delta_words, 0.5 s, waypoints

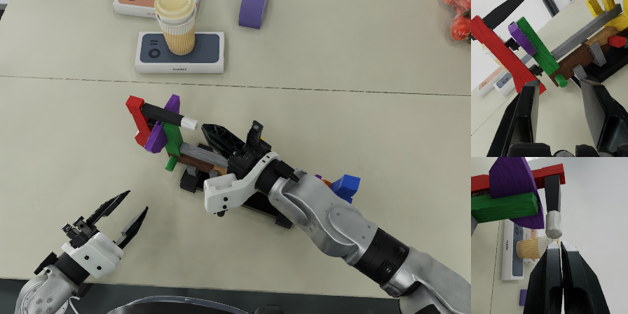R -39 503 270, -76 9 64, 5 -98 19, 0. L -151 571 180, 60 8 79, 64 54 -54, 32. Camera 683, 0 91 41, 100 0 0

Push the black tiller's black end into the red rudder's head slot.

R left 9 down 2 away 3 tipaway 0 L open 1
